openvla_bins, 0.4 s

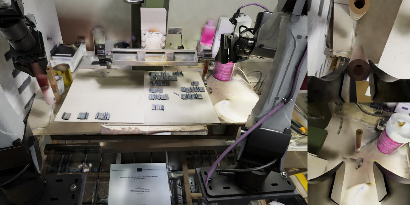R 266 -177 823, -34 -27 90, 94 -21 28, 53. L -351 -97 658, -15 32 94, 95 -23 23, 32. Camera 544, 5 -79 -61

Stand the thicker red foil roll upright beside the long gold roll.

123 137 154 128 128 134 154 122 139 148 132 125 133 0
